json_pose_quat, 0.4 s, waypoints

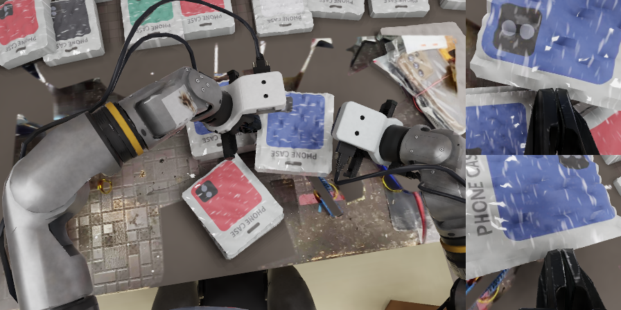R 316 -156 114, 45 54 -71, 89 -36 29, 0. L 327 -44 109, 8 -57 -82, -99 -14 0, 0. Camera 101 -3 674, 30 0 -95, -1 -100 0
{"right": {"position": [0.316, -0.156, 0.114], "rotation": [0.085, -0.738, -0.560, -0.368], "gripper": 0.000}, "left": {"position": [0.327, -0.044, 0.109], "rotation": [0.197, 0.721, -0.625, 0.226], "gripper": 0.000}}

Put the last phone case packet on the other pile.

{"right": {"position": [0.328, -0.129, 0.113], "rotation": [0.101, -0.721, -0.581, -0.365]}, "left": {"position": [0.331, -0.028, 0.115], "rotation": [0.201, 0.731, -0.610, 0.232]}}
